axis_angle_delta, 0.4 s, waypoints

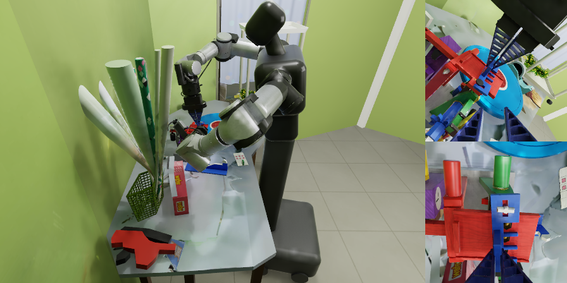R 360 27 223, -15 2 -99, -98 -12 15, 8. L 328 155 254, 21 -95 -21, -64 -30 70, 23. Camera 58 1124 886, 17 -81 -57, -98 -20 0

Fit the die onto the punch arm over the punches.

right position: 0.5 -0.1 -0.1; rotation: -0.14 -0.03 -0.99 6.9; gripper: 0.0
left position: 0.0 0.0 0.0; rotation: 0.94 0.00 -0.34 0.2; gripper: 2.4
